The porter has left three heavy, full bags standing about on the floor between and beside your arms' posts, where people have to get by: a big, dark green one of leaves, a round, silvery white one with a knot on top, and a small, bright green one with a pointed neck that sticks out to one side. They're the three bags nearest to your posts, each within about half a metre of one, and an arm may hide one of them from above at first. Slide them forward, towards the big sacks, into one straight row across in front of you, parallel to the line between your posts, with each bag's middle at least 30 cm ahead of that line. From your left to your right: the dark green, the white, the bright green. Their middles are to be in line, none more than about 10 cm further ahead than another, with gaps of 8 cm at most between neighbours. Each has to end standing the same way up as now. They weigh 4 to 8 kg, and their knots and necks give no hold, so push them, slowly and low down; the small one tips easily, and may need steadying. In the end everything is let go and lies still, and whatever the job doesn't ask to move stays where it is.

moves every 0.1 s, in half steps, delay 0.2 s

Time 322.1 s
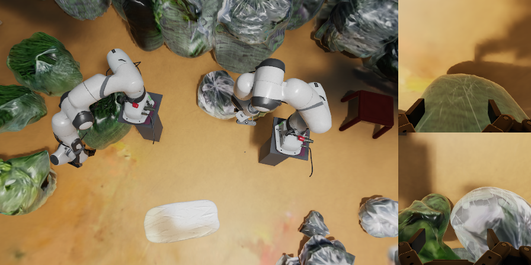C571 R578883414504594534401500513088e569719371 L297945368521587545409500542088e341789376

L497512503
L495510504
L495508504
L497508503
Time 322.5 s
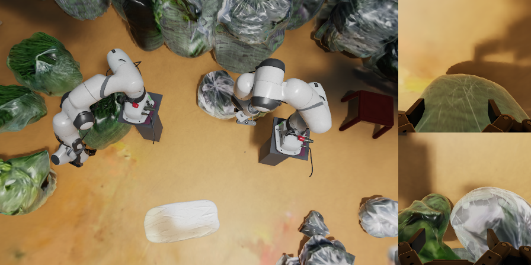C571 R578883414504594534401500513088e569719371 L297946369521587545409500542088e342791376

L499506502
L500504500
hold
L503500495
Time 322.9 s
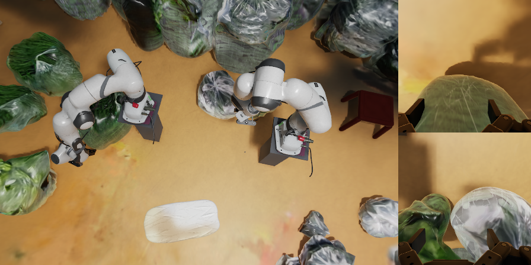C571 R578883414504594534401500513088e569719371 L297947370521587544410500543088e341791377

L503500495
hold
hold
hold
